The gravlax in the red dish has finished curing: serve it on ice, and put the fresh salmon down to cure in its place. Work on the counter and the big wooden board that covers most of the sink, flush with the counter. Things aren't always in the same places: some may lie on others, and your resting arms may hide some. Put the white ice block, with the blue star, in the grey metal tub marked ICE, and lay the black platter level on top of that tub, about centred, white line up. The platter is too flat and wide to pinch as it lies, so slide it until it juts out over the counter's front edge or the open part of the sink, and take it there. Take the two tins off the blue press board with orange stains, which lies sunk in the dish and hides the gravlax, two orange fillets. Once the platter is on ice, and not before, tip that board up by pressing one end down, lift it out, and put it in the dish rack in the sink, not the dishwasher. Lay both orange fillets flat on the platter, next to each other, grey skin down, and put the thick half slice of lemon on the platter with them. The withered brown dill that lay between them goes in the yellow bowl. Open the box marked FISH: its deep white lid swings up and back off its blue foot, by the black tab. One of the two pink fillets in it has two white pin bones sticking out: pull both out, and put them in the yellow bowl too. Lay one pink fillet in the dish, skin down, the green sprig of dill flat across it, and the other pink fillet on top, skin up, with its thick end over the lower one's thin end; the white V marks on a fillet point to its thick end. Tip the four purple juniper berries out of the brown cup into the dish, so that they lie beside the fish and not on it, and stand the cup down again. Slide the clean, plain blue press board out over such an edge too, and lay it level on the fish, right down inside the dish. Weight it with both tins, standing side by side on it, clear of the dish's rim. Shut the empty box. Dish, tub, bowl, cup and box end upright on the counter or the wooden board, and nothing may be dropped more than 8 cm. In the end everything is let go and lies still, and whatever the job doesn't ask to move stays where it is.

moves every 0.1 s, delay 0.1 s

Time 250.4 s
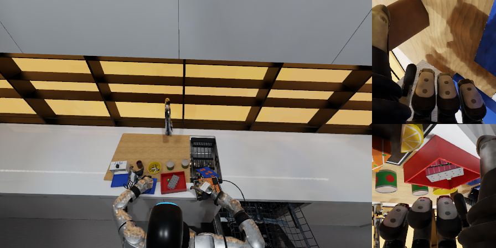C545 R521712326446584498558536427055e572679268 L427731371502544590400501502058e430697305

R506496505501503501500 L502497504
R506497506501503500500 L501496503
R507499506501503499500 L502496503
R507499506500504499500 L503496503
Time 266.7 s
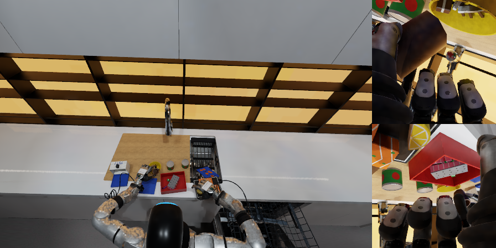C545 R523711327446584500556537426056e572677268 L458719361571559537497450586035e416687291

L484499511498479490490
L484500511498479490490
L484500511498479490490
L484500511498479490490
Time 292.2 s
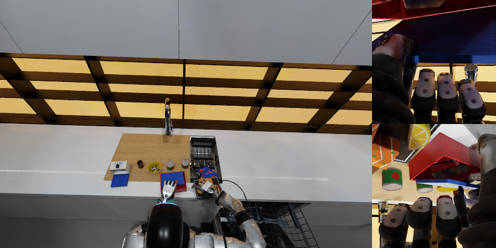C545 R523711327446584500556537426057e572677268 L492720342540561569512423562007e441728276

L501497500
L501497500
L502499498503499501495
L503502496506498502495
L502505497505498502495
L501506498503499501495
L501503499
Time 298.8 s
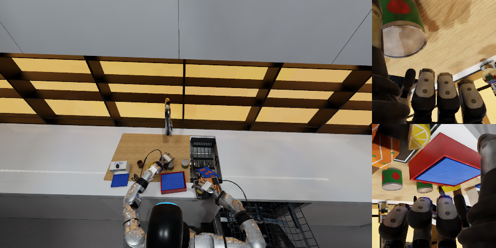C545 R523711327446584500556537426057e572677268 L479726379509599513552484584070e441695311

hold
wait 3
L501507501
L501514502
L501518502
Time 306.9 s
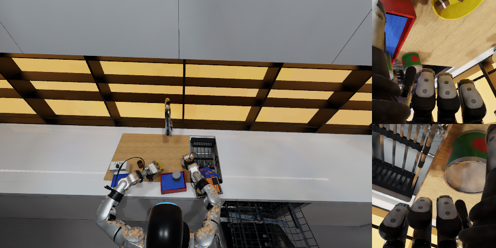C545 R510727381494599515523516404070e539694311 L463711352512599512572483567064e417690293

R496493502503498498500
R496493502503498498500 L498501500
R497493503502498498500 L498501500
R497494503502498498500 L499501499
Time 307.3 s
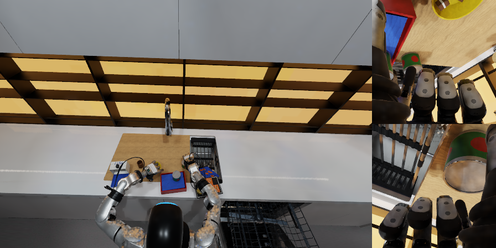C545 R510727381494599515523516404070e539694311 L463711352512599512572483567064e417690293

R497494503502499498500
R495492502503498498500
R495492502503498498500
R495492502503498498500
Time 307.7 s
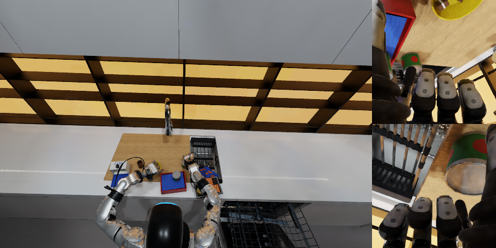C545 R510727381494599514523515404070e539694311 L463711353512599512572483567064e417690293

R496493502503498498500
R496493502503498498500
R495493502503498498500
R496493502503498498500
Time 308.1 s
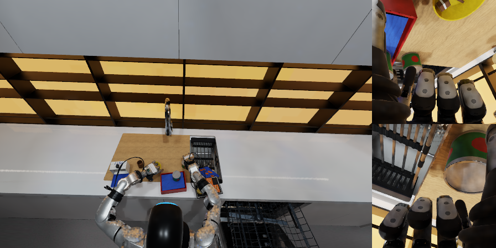C545 R510727381494599515523516404070e539693311 L463711352513599511572483568064e417690293

R496493502503498498500
R496493502502498498500
R497494502502498498500
R497494502502498498500
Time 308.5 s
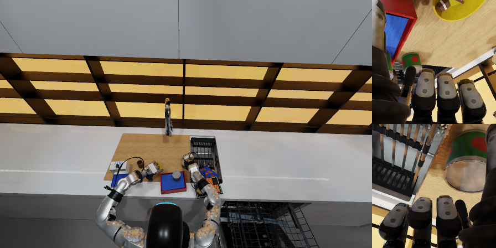C545 R510727381494599515523516404070e539693311 L463711352513599511572483568064e417690293

R496493502503498498500
R496493502503499498500
R496493502503498498500
R497494502502498498500
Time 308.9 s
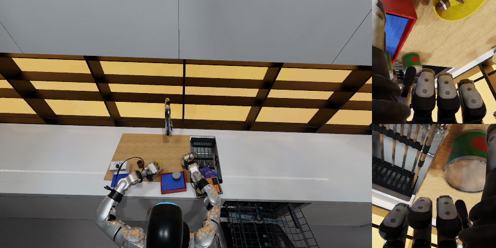C545 R510726381494599515523516404070e539693311 L463711352513599511572483568065e417690293

R496494502502498498500
R497494502502499498500
R496494502502498498500
R496494502502498498500
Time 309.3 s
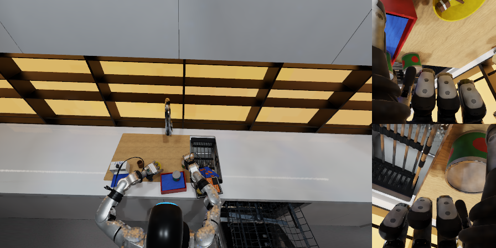C545 R510727381494599515523516404070e539693311 L463711352513599511572483568065e417690293

R495494502502498498500
R495493502503498498500
R495493502503498498500
R495493502503498498500
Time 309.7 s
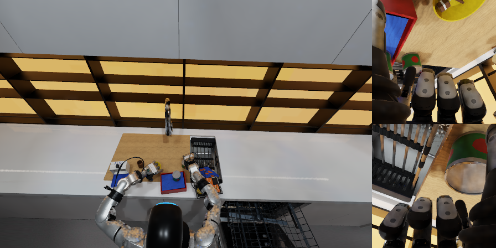C545 R510727381494599515523515404070e539694311 L463711352513599511572483568065e417690293

R496493503503498498500
R496493502503498498500
R494498505504498497500
R491502508505497496500
R494507509504497496500
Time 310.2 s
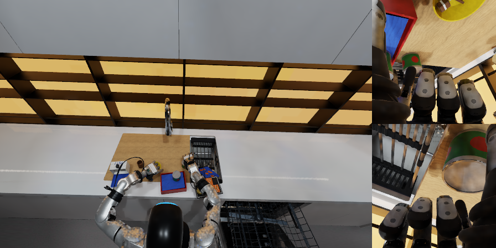C545 R509728382495599516524517404070e538694311 L463711352513599511572483568065e417690293

R497507508503497497500
R497501506503498497500
R496496504503498497500
R496493503503498498466
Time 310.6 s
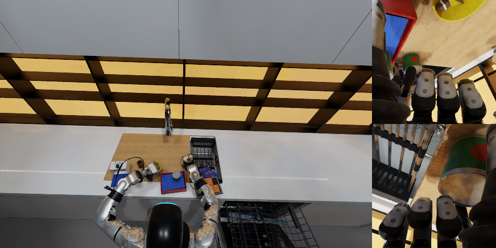C545 R509732383495599516524516404070e536695311 L463711352513599511572483568065e417690293

R495492503504498498466
R495492503503498498486
R496492503503498498488
R496492503503498498488
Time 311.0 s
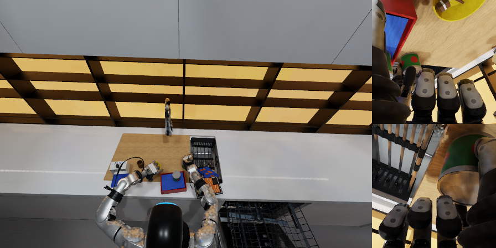C545 R509732383495599516524517404052e536695311 L463711352513599511572483568065e417690293

R496492503503497498488
R496478502503497498490
R496464501503498498490
R495454495503498498490
R493452490504497499490
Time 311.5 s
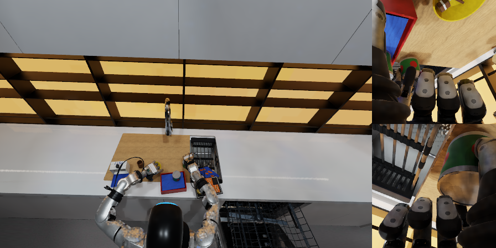C545 R510727382497599515524516404052e538693311 L463711352513599511572483568065e417690293

R493454485504497499490
R492454482504497500490
R494454481504498500490
R495454481504498501490
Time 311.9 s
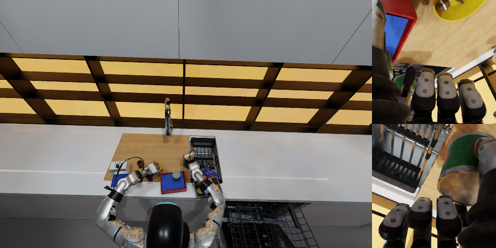C545 R511715377498599515525515404052e544689310 L463711352513599511572483568065e417690293

R493457479504498501490
R492459477504497501490
R487469473503490501490
R483477469503483501490
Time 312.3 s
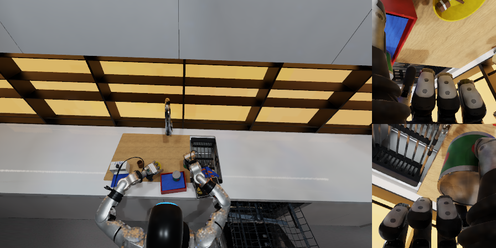C545 R511704368497599515527515405053e550686307 L463711352513599511572483568065e417690293

R479486466503477501490
R477491463503476501490
R476491463503476501490
R475490464504476502490
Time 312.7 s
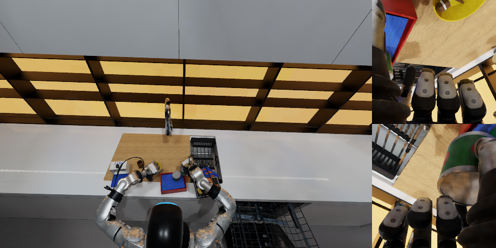C545 R506703356493599512548514413053e555686304 L463711352513599511572483568065e417690293

R476490465504476502490
R476491464504476502490
R476491464504476501490
R477492464503476501490
